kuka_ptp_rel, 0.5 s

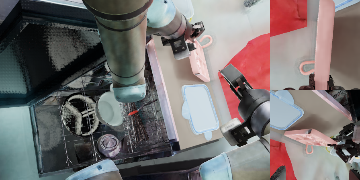R joints 63 -144 134 -135 -69 -13, 375 -236 940, 83 -1 -55, 3 100 2, 88. L joints 37 -64 110 -207 -80 -93, 592 -171 789, 70 -63 -35, -26 23 -94, 17. Camera -143 136 1222, 64 -35 -68, 36 -65 67

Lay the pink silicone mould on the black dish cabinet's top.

L: PTP_REL {A1 0.00, A2 0.14, A3 -0.09, A4 -0.05, A5 0.00, A6 0.00}
L: GRIP(0.0)
